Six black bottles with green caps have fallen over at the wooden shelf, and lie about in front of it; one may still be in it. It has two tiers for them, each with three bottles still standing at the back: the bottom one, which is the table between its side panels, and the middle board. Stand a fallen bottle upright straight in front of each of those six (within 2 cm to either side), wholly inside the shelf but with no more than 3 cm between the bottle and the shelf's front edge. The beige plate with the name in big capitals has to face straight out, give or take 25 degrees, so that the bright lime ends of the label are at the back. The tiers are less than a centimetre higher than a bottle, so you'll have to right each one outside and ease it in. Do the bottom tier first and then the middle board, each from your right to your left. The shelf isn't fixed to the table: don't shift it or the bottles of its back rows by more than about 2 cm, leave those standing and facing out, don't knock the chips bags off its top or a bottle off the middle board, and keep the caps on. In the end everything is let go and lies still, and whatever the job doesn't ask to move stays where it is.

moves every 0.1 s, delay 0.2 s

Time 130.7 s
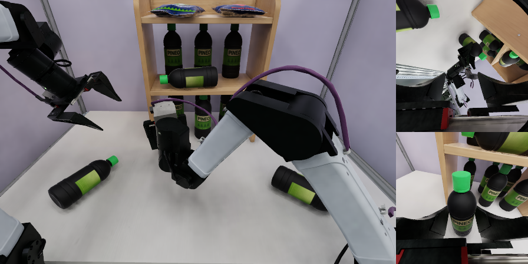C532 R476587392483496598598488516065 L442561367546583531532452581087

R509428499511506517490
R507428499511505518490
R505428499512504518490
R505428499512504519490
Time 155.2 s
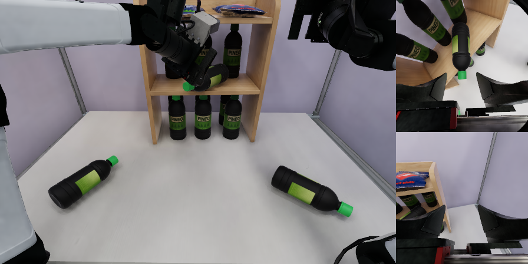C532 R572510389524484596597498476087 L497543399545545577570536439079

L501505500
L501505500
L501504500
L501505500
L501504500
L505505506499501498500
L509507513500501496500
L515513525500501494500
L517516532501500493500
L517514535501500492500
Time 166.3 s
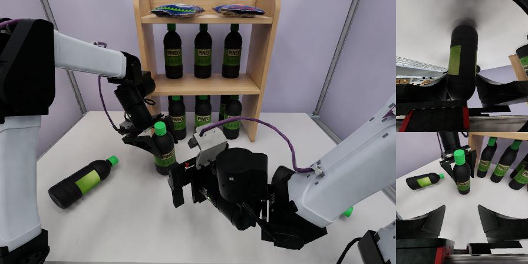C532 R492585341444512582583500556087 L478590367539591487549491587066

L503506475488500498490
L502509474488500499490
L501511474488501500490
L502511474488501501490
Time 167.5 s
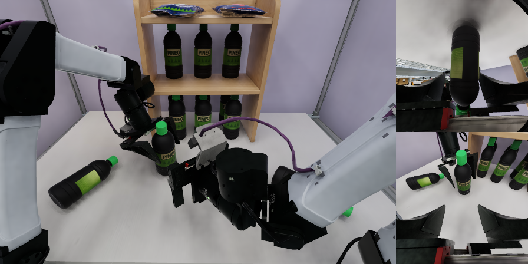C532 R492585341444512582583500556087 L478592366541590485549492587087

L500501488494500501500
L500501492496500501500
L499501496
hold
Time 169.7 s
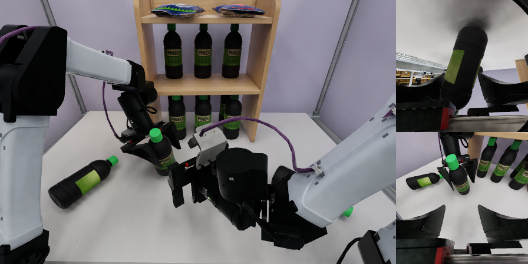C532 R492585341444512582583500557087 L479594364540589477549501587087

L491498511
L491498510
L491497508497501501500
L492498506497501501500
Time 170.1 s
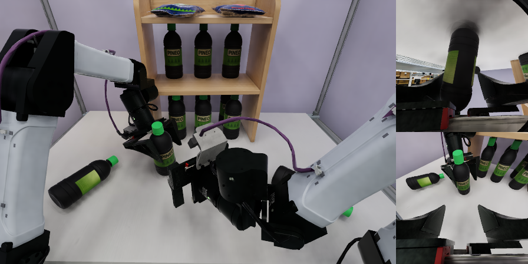C532 R492585341444512582583500557087 L479594369540589478549500587087

L493500510
L493502512501501500500
L494502512
L494502512
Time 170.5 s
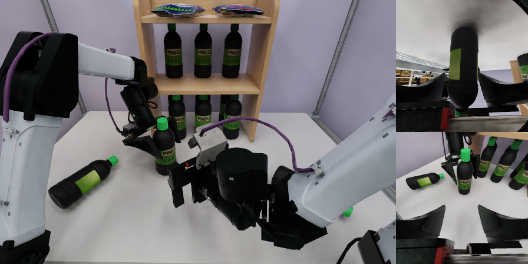C532 R492585341444512582583500557087 L478593370539589476549503587087

L494502511
L494502509
L494503506
L495503505
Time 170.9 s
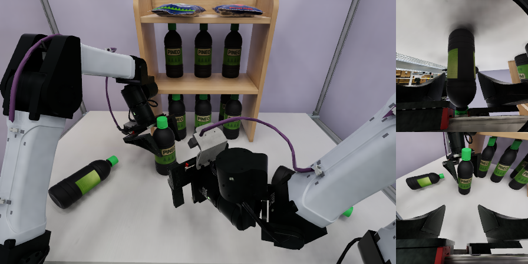C532 R492585341444512582583500557087 L478593372539589476549502587087

L495503505
L495503505
L495503504
L496503503
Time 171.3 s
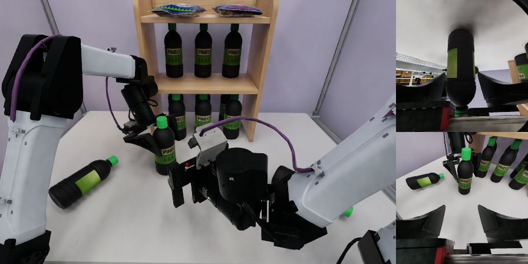C532 R492585341444513582583500557087 L478593373538589476550502587087

L496502501
L497502501
L498501500
hold
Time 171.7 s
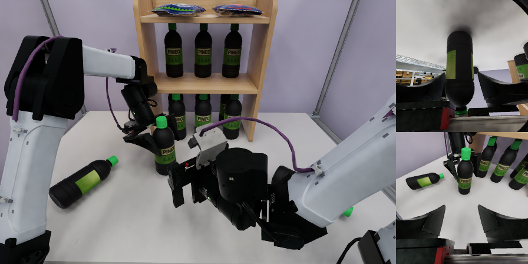C532 R492585341444513582583500557087 L477593374539589476550501586087

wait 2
L498499501500497500500
L496498502500495500500
L491494505500488500500
L487490507501481499500
R496499506501498500500 L481481502500476499500
R492499511502497499500 L482467497502474499500
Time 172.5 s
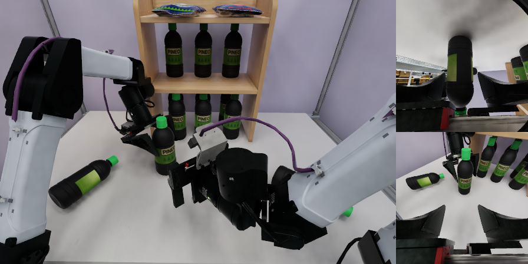C532 R492585341444513582583500557087 L474595375539589477545503589087

R484498523504495500500 L481455496505477499500
R476495534506493502500 L479452496506480499500
R471493540507492504500 L479458495504484499500
R471490541509492506500 L485471495506492500500
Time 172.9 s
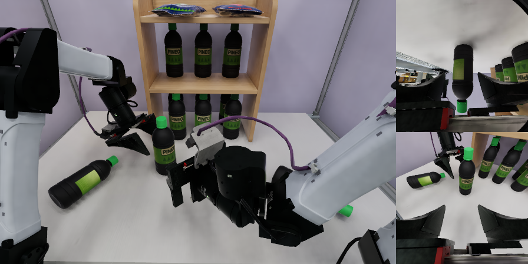C532 R490586343441513580581499559087 L464592376542590486523505597087

R471487541510491509500 L491479495508500501500
R472487543511491510500 L496483494511506502500
R474492545510492511500 L498484497515510504500
R475494544510493511500 L497485499518513506500
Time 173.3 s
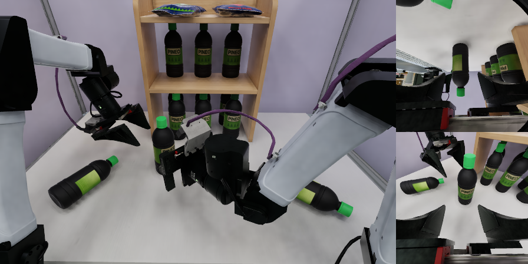C532 R483587355437508577577498563087 L457586377543590494513500599087

R476496540509493511500 L497485500519513506500
R478496536507496508500 L496485501522515508500
R479495533504499505500 L494486501524517509500
R484492525503500503500 L492485502527519511500
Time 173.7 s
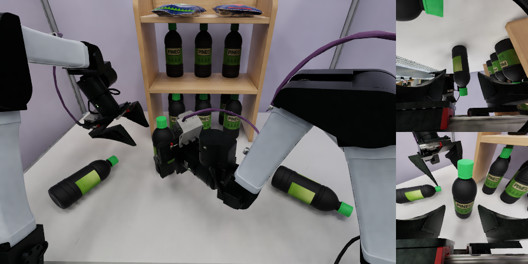C532 R477589368433500574574500567087 L455585378540592500521490597087

R489493519502501502500 L491484504529519511500
R497502513 L489484506529519512500
R501508510 L489484507530519512500
R502510509 L489483509530519513500
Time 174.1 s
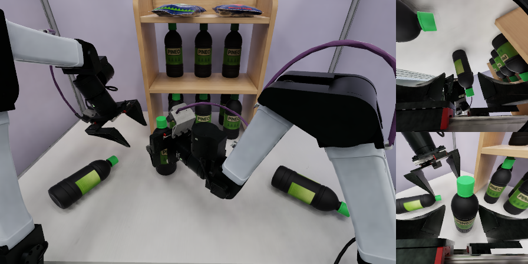C532 R471585374432494573574501568087 L452585378534593512537475590087

R502509509 L489483510530519514500
R502508509500501499460 L490482511531518515500
R502507509500501499460 L490482512531518515500
R502505508500501500460 L491482513531517515500
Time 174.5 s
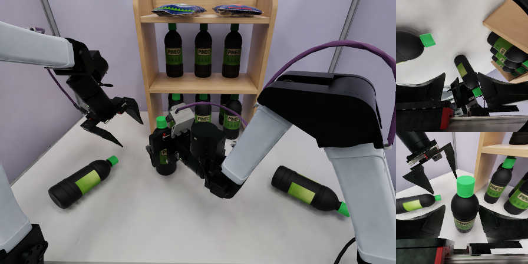C532 R471586374432495574574501568082 L448584380529592526553462576087

R500505503500500499460 L491480515532516515500
R501505502500501499460 L492480517533515516500
R501505502500501499460 L493479517533515517500
R502505501 L494477519534514517494
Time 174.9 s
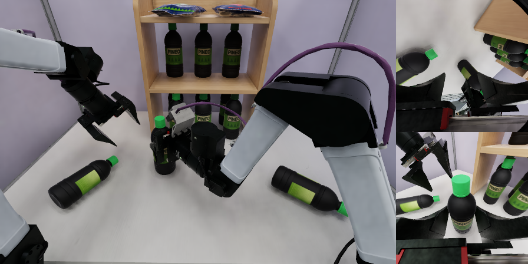C532 R471586376433494574574501567065 L444584381524588542568454558087

R502505501 L496476521534513518494
R501497501501501500490 L499475522535512518490
R500489502502501502490 L502474522535512518494
R501474503504501505490 L505473523534511517491
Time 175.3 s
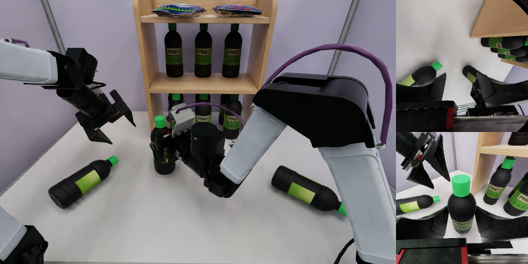C532 R471586376433493574574501567065 L441584383518580557580454539081

R501459504506502507490 L508471523533510516495
R502449504508502509490 L509470522530508514500
R511440510508506509490 L510470521529506513495
R522430515509510509490 L511470520529505513495
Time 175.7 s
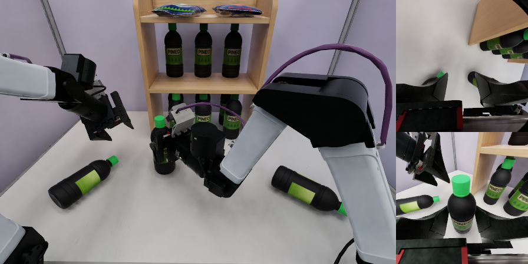C532 R471586376433493574574501567065 L439585386513569571589460523072

R521431514509510509490 L511470516525504510500
R526422516510512511490 L511470515525504509500
R518423509512509513490 L510467513521503506494
R511423503513505515490 L510468511518502504494
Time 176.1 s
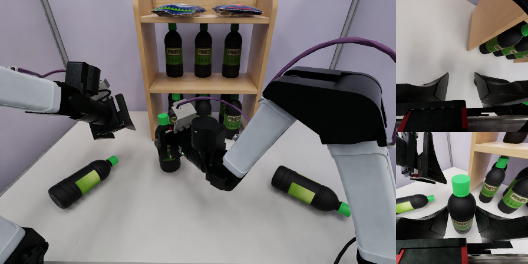C532 R475586380437499577577499563065 L440585389510560580593467513068

R505424500514503517490 L510469508515502502500
R502423498515502518490 L510471506513502501500
R502423498515501518490 L511473504512502501500
R502423498515501518490 L510474503511502501500
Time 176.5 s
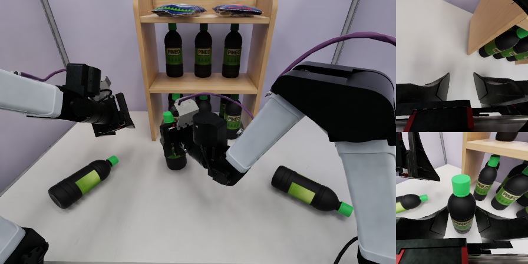C532 R478586382441503580580496559065 L440584391509554583595470510062

R502424498514501518490 L509476503510501500500
R512421503514505517490 L507483506512501503500
R523424509513509515490 L506494508512500506500
R532432514512512512490 L507503508513500508500
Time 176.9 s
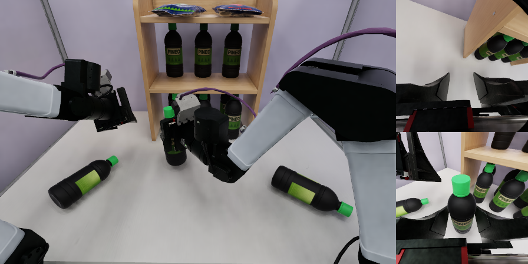C532 R479580382442498581581497558065 L443578392510547588595470505062

R529452513509510509490 L505503508510500507500
R532463515506512506490 L504501511512499507495
R533470513504512504490 L504502514512498508495
R536468513504512503490 L507506513514498510500
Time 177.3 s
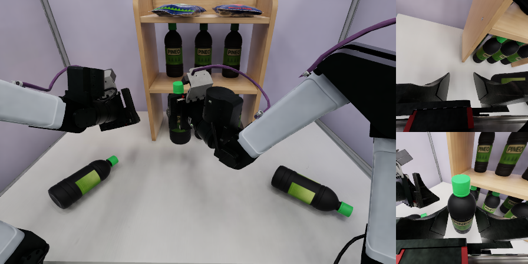C532 R486562386451486586587499549065 L445577393508536593597475501062

R528471509504509503490 L506507510510498508500
R531468509504510504490 L506506511510498508495
R532469508504510503490 L507503513512497508495
R535469509503511502490 L511506513513497509500
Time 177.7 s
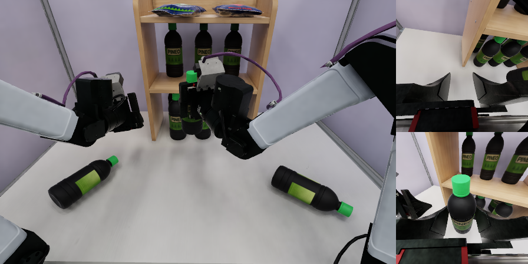C532 R495556390462485591592499538065 L448578395506526596599483499057

R527473507503508502490 L509510509509497507500
R530471507504509502490 L509512508507498507494
R531470507504510502490 L509513509507498506494
R535468508503511501490 L513520509506498507500
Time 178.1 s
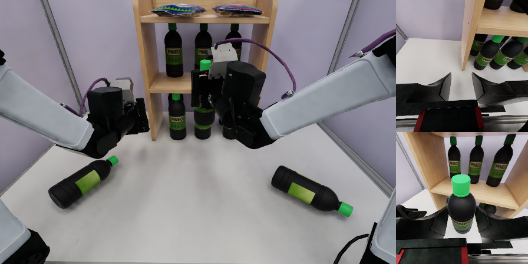C532 R505550393473485595596498528065 L451580397503516599600491498053

R527471506504508502490 L511521506502499506500
R529467506504509503490 L507516504502499504500
R529463506505509503490 L503508504502499503500
R529462506505509502490 L504510504502499502500
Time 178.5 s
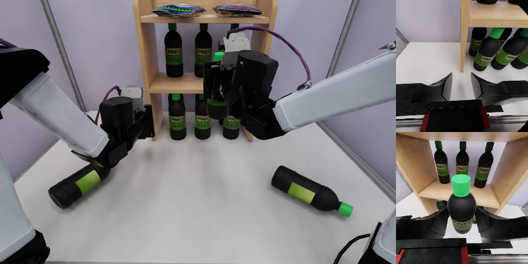C532 R515545395483485597599497517065 L455584399502511599600497498048

R525462505506508503490 L505515503
R521460504507506504490 L504514503
R516462503507505504490 L502510502
R513465503507503504490 L501508502
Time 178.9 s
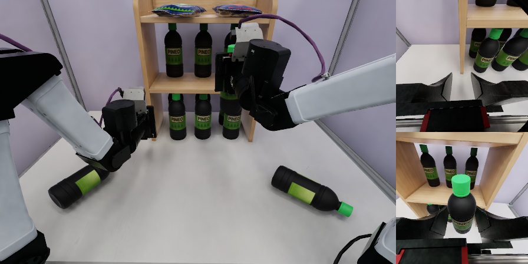C532 R525541396493486599600495506065 L456584400501508600600499499048

R511467503507502504490 L501509502
R509469503507502504490 L502510502
R507470503506501504490 L502510502
R504471503506500504490 L501507502
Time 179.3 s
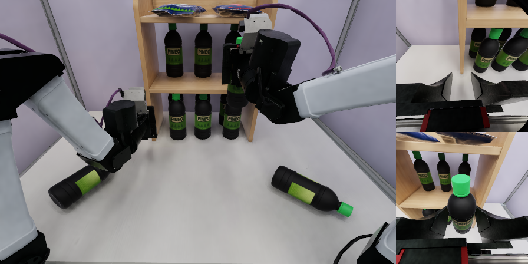C532 R530536396498484599600495501065 L456585400501507600600499500048

R502471505507499505490 L501502502
R501471507507499505490 L501498502
R500472508507499505490 L501497502
R498474507507498504490 L501497501
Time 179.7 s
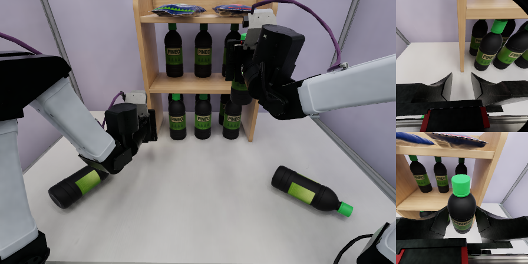C532 R532534396501484599600495498065 L456587400500510600600500500048

R496478506507498504490
R495482505506497504490
R494482504506497504490
R494482504506497503490
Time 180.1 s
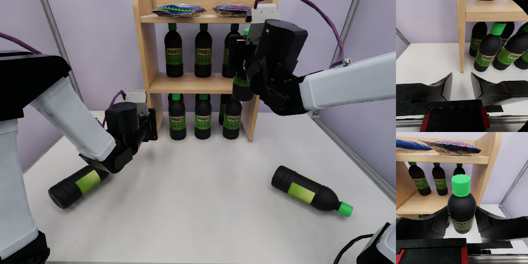C532 R534532397502483598600496497065 L456587400500509600600500500048

R494482504506497503490
R494484504506497503490
R494488504505497503490
R494494503503498502490
R495501503
R496504502
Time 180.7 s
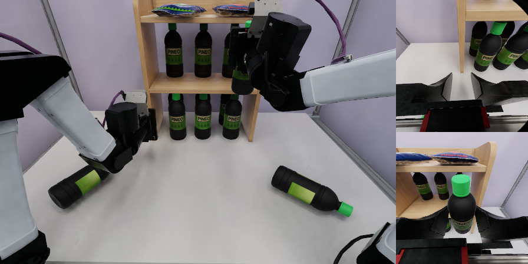C532 R533527398502478598600500498065 L456587400500509600600500500048

R498504501
R499502500
hold
hold
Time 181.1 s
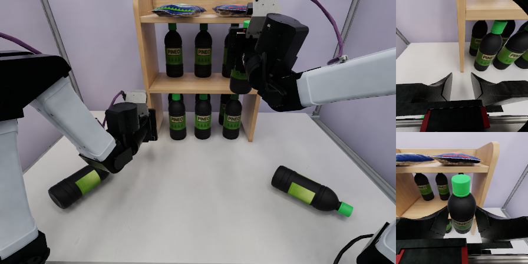C532 R532527399501478597600499499065 L456587400500510600600500500048

L501500504
L501501508
L502504520499501501500
L502509531498502501500
L502516539496502502500
L497522539495501503500
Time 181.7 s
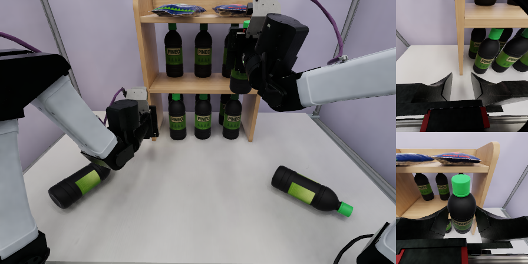C532 R532527399501478597600499499065 L458584403501507600600499499048

L494521528495500503500
L495517522497500502500
L495514520
L495512516
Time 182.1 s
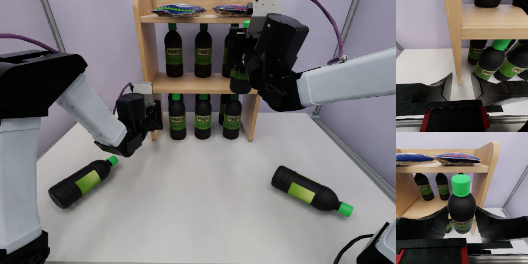C532 R532527399501478597600499499065 L459585414502508600600499498048

L493513513498499502500
L493514508498499502500
L493515506497499502500
L493514505497499502500
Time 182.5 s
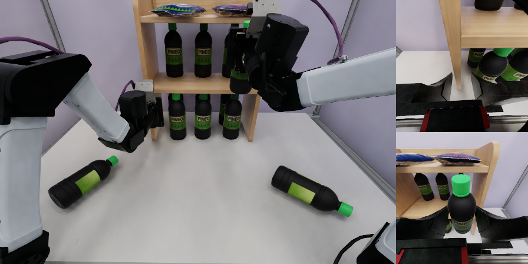C532 R532527399501478597600499499065 L459585419502507600600498498048

L493513504498499502460
L493513504498499502460
L493512504498499502464
L501512502498501500485
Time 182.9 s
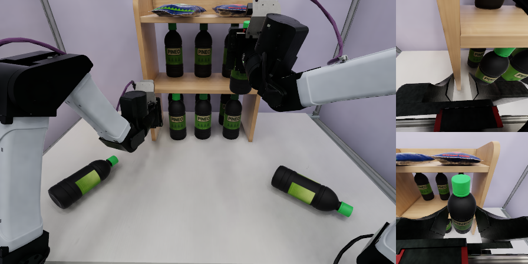C532 R532528399501478598600499499065 L458585419501507600600499499026

L502512502498501500485
L502512502498501500485
L502512502
L502512502
L502512501
L501511501
L501511500498500500490
L501511499
L501511497498498500490
L500511495498497500490
L501512493498497500490
L502512491498497500490
L502511490498496500490
L503512488498496500490
L504512486498495500490
L504512484498496500490
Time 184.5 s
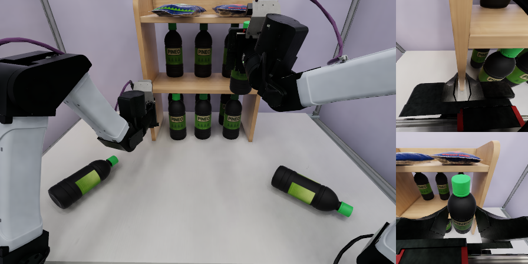C532 R532528399501478598600499499065 L457586420500507600600500500016

L504512484498496499490
L505512484497497499490
L505513485497498499490
L505513486497498499490
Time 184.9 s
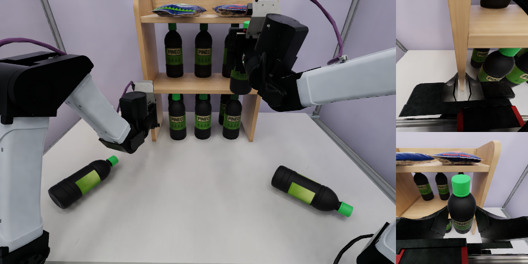C532 R532528399501478598600499499065 L457586418497506600600500503016

L505513486497499499490
L504513487497499499490
L504513487497499499490
L504513487496499499490
